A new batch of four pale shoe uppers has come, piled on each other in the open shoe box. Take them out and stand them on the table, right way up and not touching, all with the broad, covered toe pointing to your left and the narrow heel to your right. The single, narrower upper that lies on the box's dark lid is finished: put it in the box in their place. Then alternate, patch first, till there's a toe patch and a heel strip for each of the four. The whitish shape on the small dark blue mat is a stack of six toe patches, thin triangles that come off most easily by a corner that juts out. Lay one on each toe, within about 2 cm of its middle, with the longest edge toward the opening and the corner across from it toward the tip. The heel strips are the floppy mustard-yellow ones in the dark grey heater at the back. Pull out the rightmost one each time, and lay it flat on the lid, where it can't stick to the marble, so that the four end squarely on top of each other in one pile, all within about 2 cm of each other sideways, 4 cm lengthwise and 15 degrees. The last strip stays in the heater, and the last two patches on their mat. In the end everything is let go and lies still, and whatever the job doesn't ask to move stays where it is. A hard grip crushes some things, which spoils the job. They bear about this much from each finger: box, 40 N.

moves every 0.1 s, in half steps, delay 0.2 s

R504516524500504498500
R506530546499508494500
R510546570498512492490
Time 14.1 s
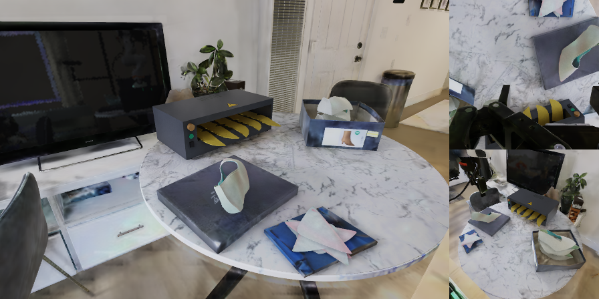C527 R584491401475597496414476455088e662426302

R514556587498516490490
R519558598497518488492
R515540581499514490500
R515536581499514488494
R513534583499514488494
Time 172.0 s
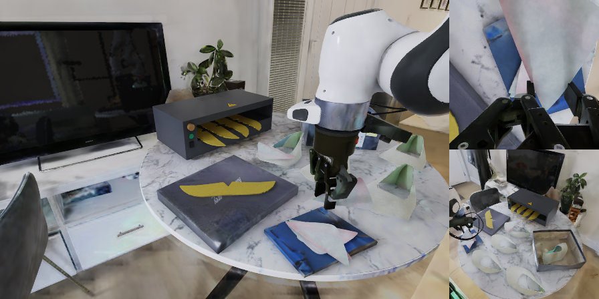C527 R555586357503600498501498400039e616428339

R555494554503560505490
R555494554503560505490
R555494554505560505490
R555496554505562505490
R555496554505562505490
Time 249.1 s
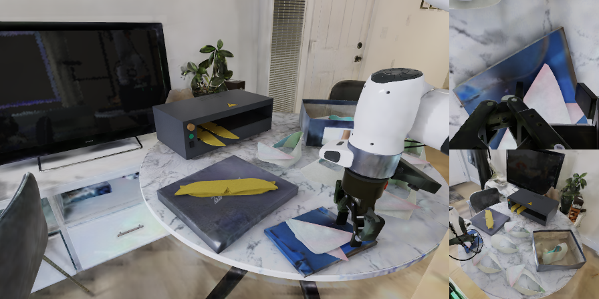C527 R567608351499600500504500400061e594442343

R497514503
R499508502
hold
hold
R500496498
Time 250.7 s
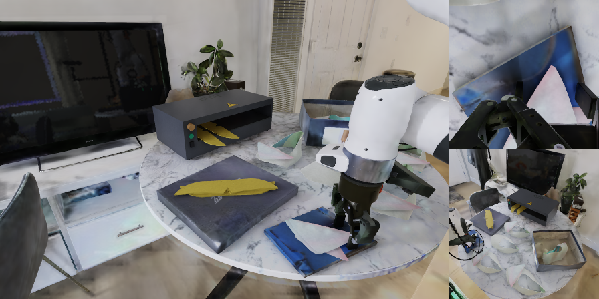C527 R566610352500600500504500400061e592443343

R501496498
R503498497
R503498497
hold
hold
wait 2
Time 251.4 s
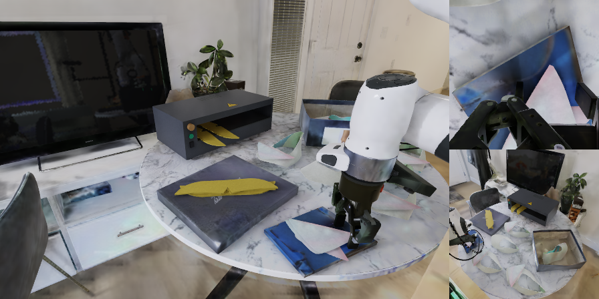C527 R567610351500600500504500400061e592443343

hold
R500502502500498498463
R500502502500498498463
R501502504500498498466
R502500508502500500476
R500500508502500500484
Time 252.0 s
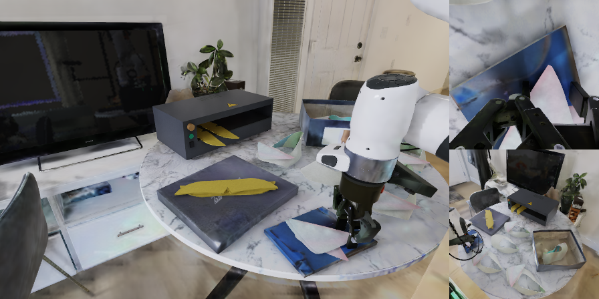C527 R566610350500600499504499400041e592443343

R500500508502500500484
R500500506502500500484
R500500506
R500500506
hold
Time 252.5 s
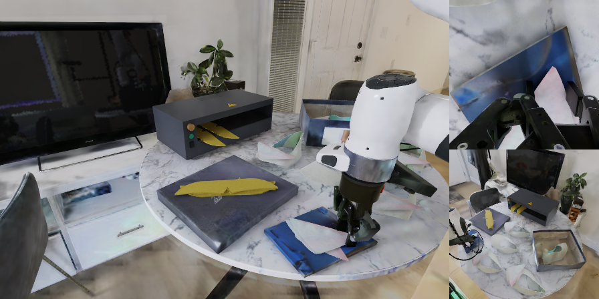C527 R567610351500600500504500400040e592443344

hold
R506478499
R514456497
R520418497
R525386494
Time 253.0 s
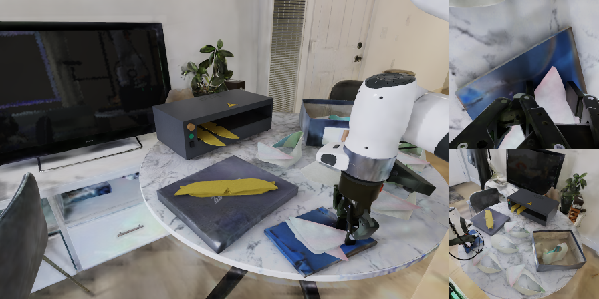C527 R567609352501600501504501400040e596440344

R524366498
R526358506e680398390
R529392507e632426387
R529424501e590450400
R523452494e558470429
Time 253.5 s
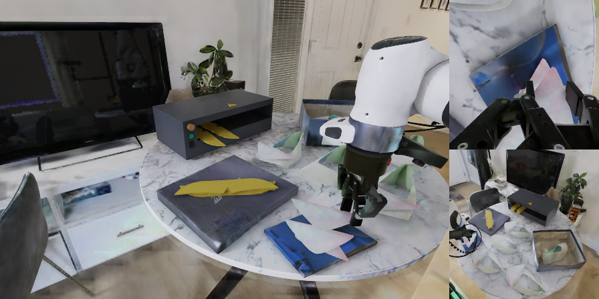C527 R567592352500600499503499400040e614430342

R515474496
R511490501
R507496504
R503500505
R499498504
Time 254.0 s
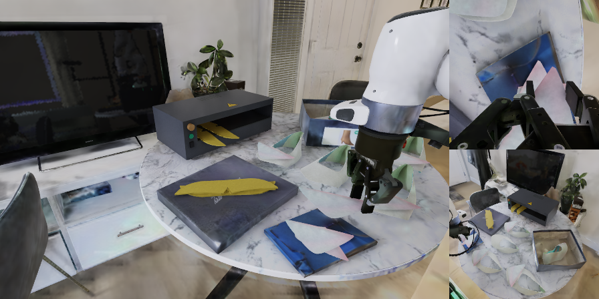C527 R570586351501600500504500400040e623425332

R499498502
hold
hold
hold
hold
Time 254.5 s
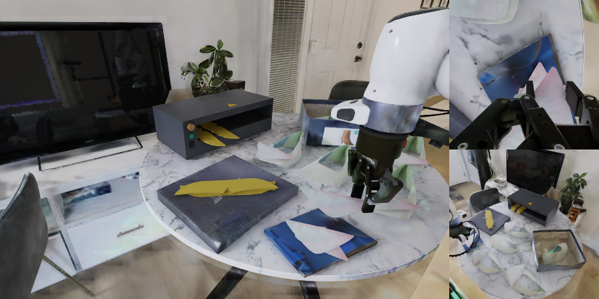C527 R570586352501600500504500400040e624425332

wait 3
R505500526500504500490
R509500551500510500490
R516498578500516500490
R519498596498520500490
R515498599498520500490
R516500601498520499490
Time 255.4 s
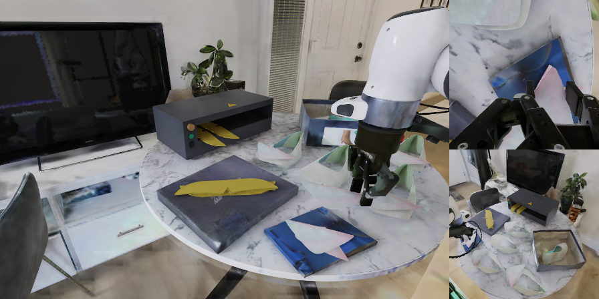C527 R573585361499600501496501400040e625424334

R515502599498520499490
R514506595497520497490
R515510597497520497490
R515514599495520497490
R517516599495520495490
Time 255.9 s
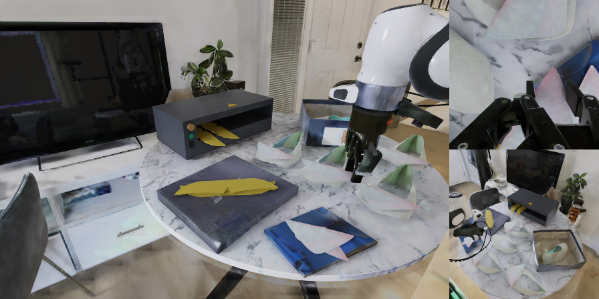C527 R576583377498600502484502401040e626425337

R518524601495520495490
R518534601495520495490
R516540595495520495490
R513558575495514495490
R510568553495508495490
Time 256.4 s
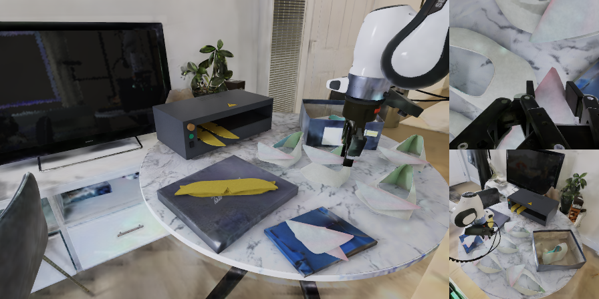C527 R579583394498600502471501404040e625427344

R505572536495502495490
R503570528
R503562526
R503552526
R504546522
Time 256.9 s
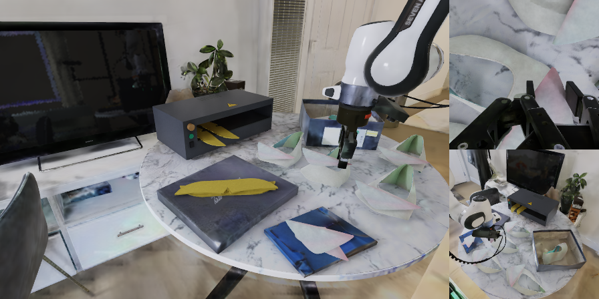C527 R581592400499600499467499406040e621431354

R503542520
R503542518
R502538516
R502538514
R503536514
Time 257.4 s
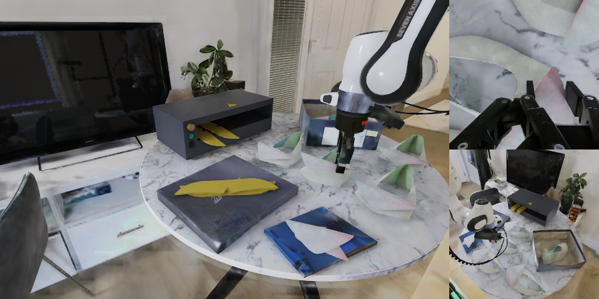C527 R581595401499600499467499406040e619433357

R503534514
R503530512
R501528512
R501524512
R501524512
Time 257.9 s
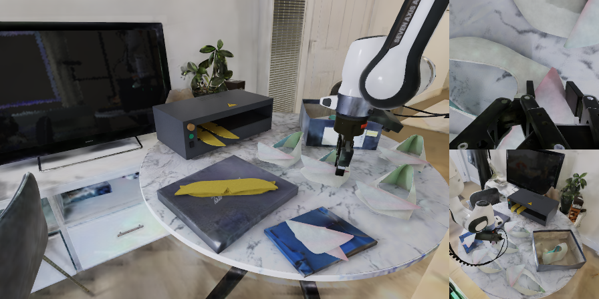C527 R581597401499600499467499406040e618435359

R501522512
R503522512501498498516
R502522510501500498516
R500518506501502498516
R496510501500502500509
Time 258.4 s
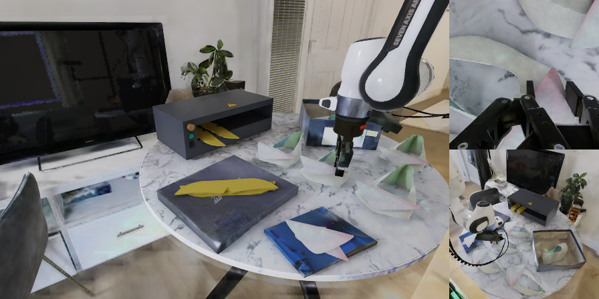C527 R581598402500600500468499405047e617436360

R496502499
R498496499
R500494498
R499494496
R499494496
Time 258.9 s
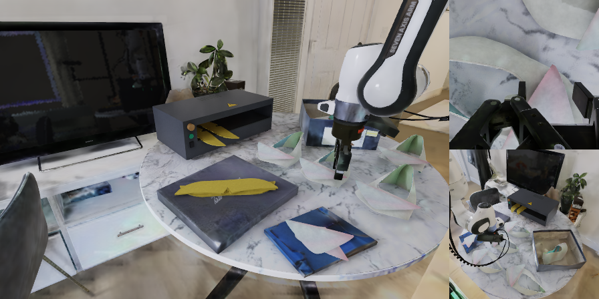C527 R581601403500600500468500405056e615437362

R499494496
R501494498
R502494500
R504494499
R504494499
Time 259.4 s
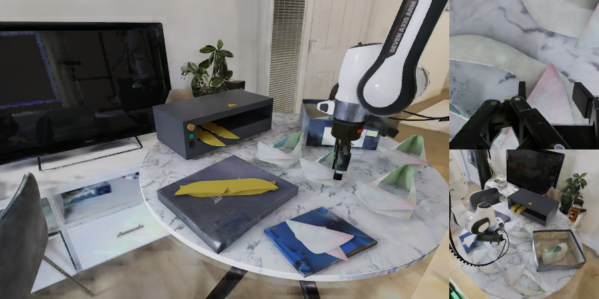C527 R581600403500600499468499405056e616437362

R503494497
R503496495
R503498495
R503498495
hold
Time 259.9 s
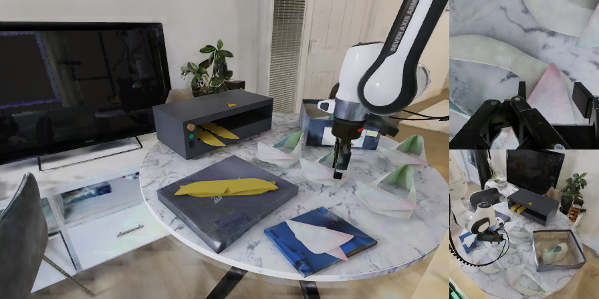C527 R581600403500600500467500405056e616437362

hold
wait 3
R500474500
R500446502
R490402509500504502500
R484368517501510504500
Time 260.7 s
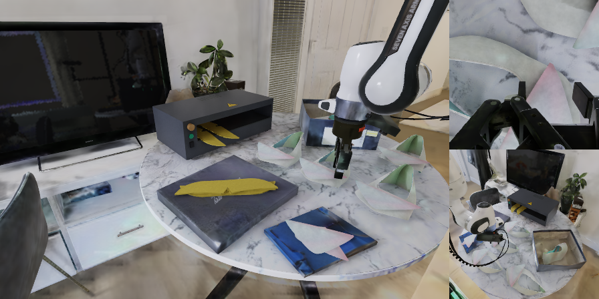C527 R580597403499600500467500405056e619434358

R466376529503514505500
R454396537504514507500
R443424542502516508500
R454458530500514506500
R444484539498516507500
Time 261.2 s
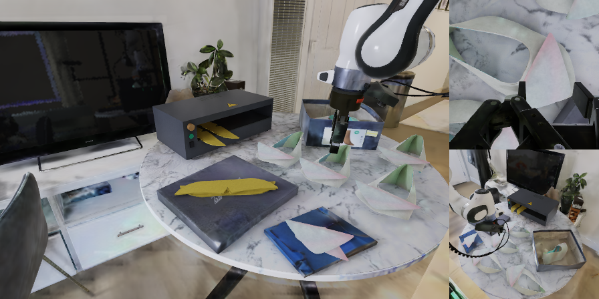C527 R575578408496600504462502407056e625428348

R435502546498518507500
R420510558498520509500
R430516547498516507500
R422524551498516507500
R417528554498518507500
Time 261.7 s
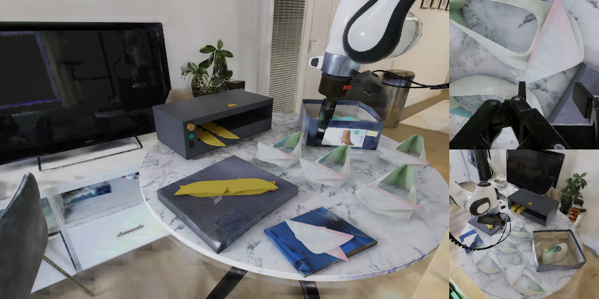C527 R566573416492599507455502411056e624428349

R409530563498520509500
R423530553498516507500
R422532557500516506500
R421534562501516506500
R413532570502518508500
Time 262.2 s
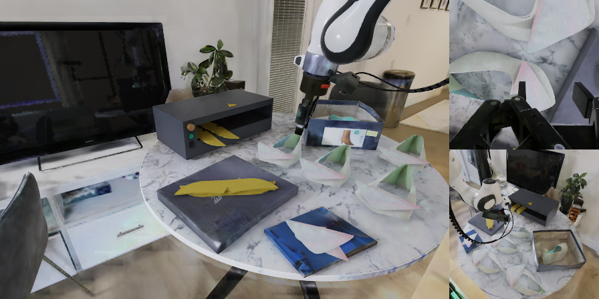C527 R553574424487599508448500415056e619433356

R429530560501516506500
R428534564503516505505
R424536567503516505505
R416536573505518505505
R429534562505514503500
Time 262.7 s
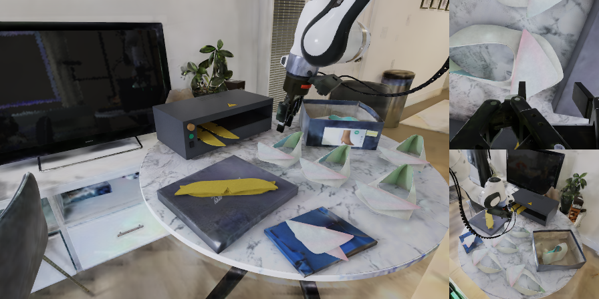C527 R541575433484598511440499420061e613438362

R428536564505514503500
R424538567505516503500
R418536575507518504500
R434536563505514503500
R430538564507514502500
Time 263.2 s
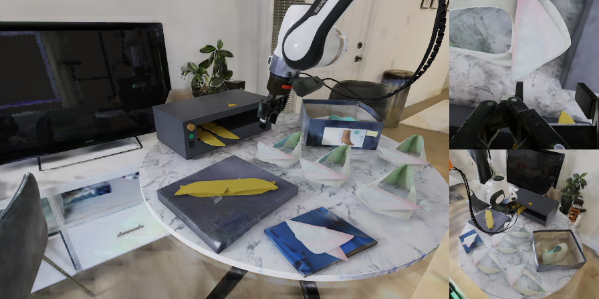C527 R531576442481597515434499424061e607444366

R426540567507514502500
R420538574507516502500
R433538561506514500500
R435540560506514499500
R440540555506512499500
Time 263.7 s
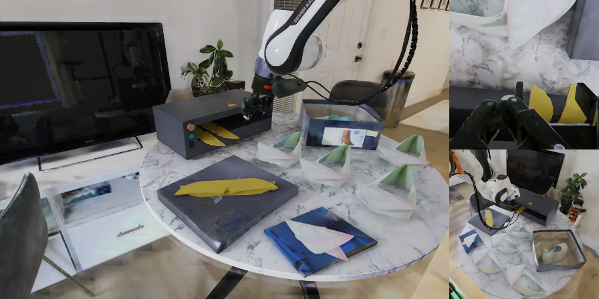C527 R519577451478595520429498430061e601451369

R442538554504512499500
R447538549504510499500
R453538543503510497500
R467536533503508495500
R470536526503506495500
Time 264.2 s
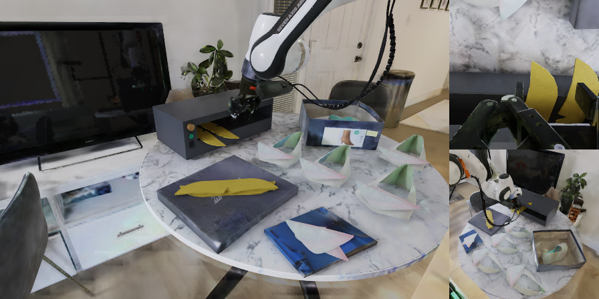C527 R510578459476594523425498434061e596459372

R473534523503506495500
R477532522503506495500
R476532521503506495500
R478534520503506495500
R478534520503504495500
